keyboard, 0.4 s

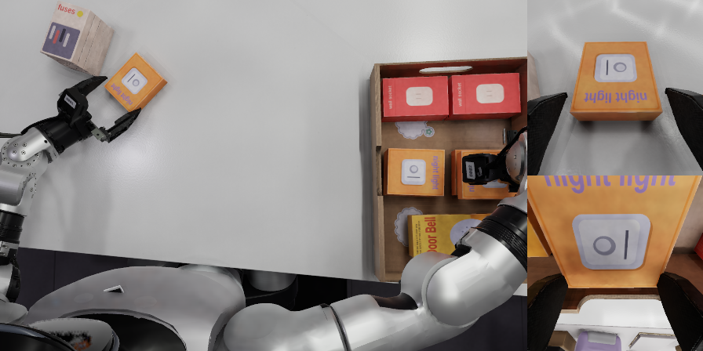R 265 680 46, 21 98 -3, 2 3 100, 63. L -335 712 185, 61 48 63, 72 0 -69, 77. Camera 740, -13 99 7, 99 13 0

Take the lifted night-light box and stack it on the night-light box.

R> a29 r46 w24 i9 j3 x13 L> d39 r80 w6 i6 e8 j7
